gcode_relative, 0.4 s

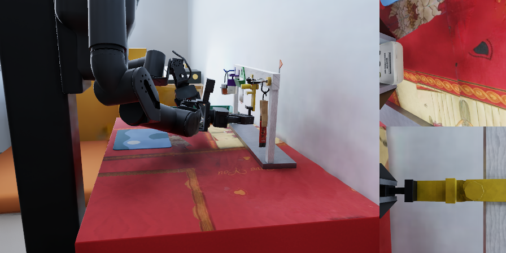R 426 -72 100, 99 -8 -9, -8 -100 0, 14. L 265 71 79, 26 -49 -83, 96 7 26, 53. Camera 73 -1070 334, 15 96 -24, 99 -15 0

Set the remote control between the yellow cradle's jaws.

T1 G91 G1 X0.0 Y0.0 Z0.0 A0.0 B0.0 C0.0 S0.0
T2 G91 G1 X24.1 Y-7.0 Z19.2 A0.2 B-16.4 C-1.6 S11.5
